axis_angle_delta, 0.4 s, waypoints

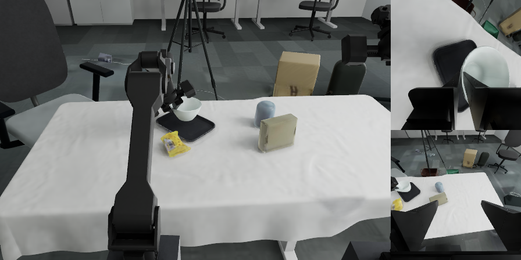R 352 -253 367, 76 -2 -65, -1 -100 1, 86. L 601 246 82, 50 -10 -86, 42 -84 34, 4. Camera -318 136 612, 83 2 -56, 3 -100 1

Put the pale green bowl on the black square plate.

right rotation: 1.00 -0.08 -0.02 0.1
left position: 0.3 0.4 0.1; rotation: -0.03 0.00 -1.00 0.8; gripper: 0.0
